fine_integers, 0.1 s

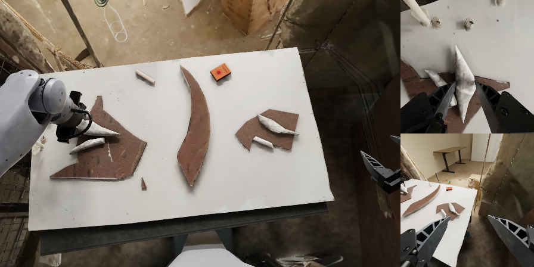R 250 -400 222, 75 31 -58, 37 -93 -2, 78. L 397 327 28, -2 0 -100, 98 -21 -2, 41. Camera 149 3 847, 24 -2 -97, -6 -100 0
25016,-40030,22223,-25890,-4917,-13279,7840,39667,32738,2839,-24280,-19678,201,4079

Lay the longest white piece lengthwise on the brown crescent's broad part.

25016,-40030,22223,-25890,-4917,-13279,7840,39848,32940,4493,-24256,-19753,103,0
